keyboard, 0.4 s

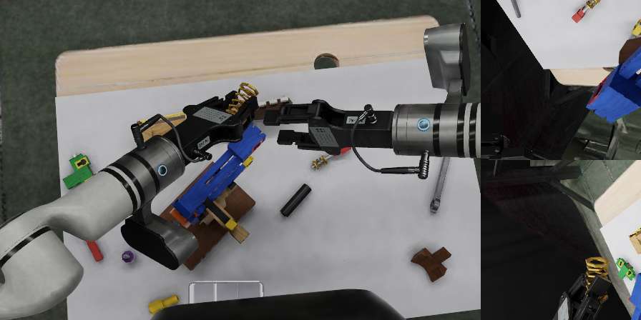R 52 641 165, -88 45 14, 40 87 -29, 41. L -1 683 209, 61 50 61, -78 50 38, 26. Camera 1018, 0 98 19, 100 0 0

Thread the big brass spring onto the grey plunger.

R> a9 f18 w34 x1 L> x26
